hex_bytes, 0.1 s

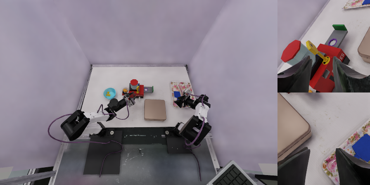R 329 804 408, -65 37 66, 72 0 70, 42. L -31 756 425, 81 -4 59, 51 55 -66, 38. Camera 945, 1 86 51, 100 -1 0

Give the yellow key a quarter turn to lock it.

8008008008008008008447F87DC81C85D799747A3D
